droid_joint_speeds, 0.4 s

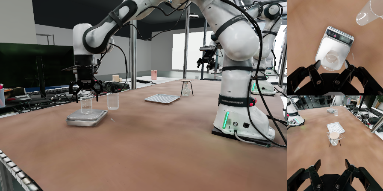R joints 13 -16 12 -153 69 145 -107, 403 -257 225, 15 63 -76, 97 -23 0, 87. L joints 13 32 15 -102 -10 133 69, 584 829 100, -1 0 -100, -57 -82 0, 88. Camera -121 1322 310, 58 -78 -21, -80 -60 0

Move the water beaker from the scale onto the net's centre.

[0.00, 0.00, 0.00, 0.00, 0.00, 0.00, 0.00, 0.00, -0.01, 0.00, 0.01, 0.00, -0.01, 0.00, 0.00, 0.00]
